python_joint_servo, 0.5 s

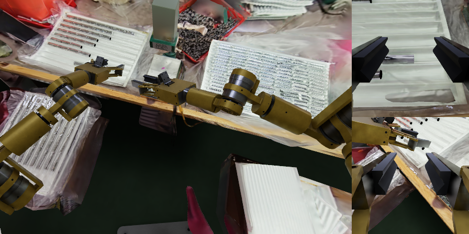R joints -20 67 24 -79 47 47 44, 623 15 171, 58 62 -53, 56 -77 -30, 39. L joints 24 89 -35 -38 -25 47 -31, 784 132 52, 68 -29 -67, -39 -92 0, 60. Camera 151 -36 915, 40 -7 -91, -8 -100 5
right.servo_j([-0.354, 1.166, 0.412, -1.376, 0.824, 0.825, 0.776])
right.gripper.move(0.039)
left.servo_j([0.427, 1.560, -0.605, -0.656, -0.441, 0.816, -0.543])
left.gripper.move(0.060)

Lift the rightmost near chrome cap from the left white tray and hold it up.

right.gripper.move(0.040)
left.servo_j([0.432, 1.539, -0.614, -0.689, -0.442, 0.838, -0.547])
left.gripper.move(0.061)
